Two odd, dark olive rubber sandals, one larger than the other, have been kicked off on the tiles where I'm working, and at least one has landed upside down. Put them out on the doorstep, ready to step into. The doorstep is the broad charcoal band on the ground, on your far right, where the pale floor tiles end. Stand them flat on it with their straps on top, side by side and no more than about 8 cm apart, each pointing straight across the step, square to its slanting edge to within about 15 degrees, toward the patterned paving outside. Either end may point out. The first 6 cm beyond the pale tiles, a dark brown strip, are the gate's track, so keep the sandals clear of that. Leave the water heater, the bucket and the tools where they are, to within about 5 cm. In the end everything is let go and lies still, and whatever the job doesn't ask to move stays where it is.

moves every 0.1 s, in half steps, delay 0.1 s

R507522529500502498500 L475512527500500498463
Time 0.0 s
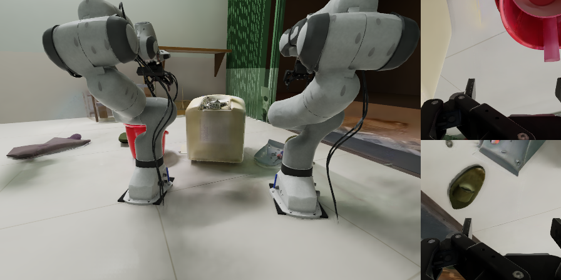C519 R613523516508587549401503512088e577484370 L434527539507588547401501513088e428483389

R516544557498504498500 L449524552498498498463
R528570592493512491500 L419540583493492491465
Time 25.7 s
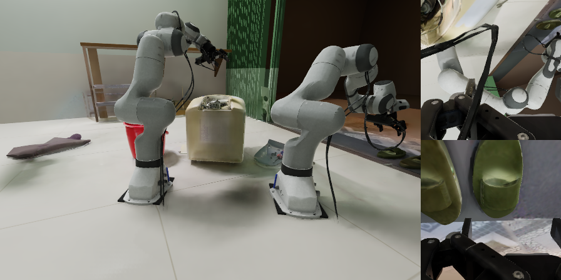C519 R767586531550585517467500594088e640489472 L525488572564559451574469560088e448470495

hold
hold
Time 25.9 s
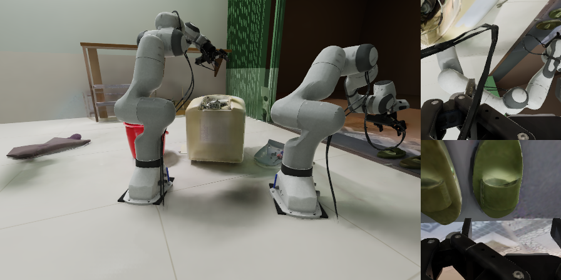C519 R767586531550585517467500594088e640489472 L525488572564559451574469560088e448470495

hold
hold
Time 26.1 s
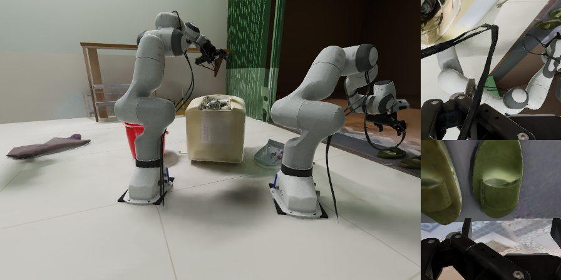C519 R767586531550585517467500594088e640489472 L525488572564559451574469560088e448470495

done
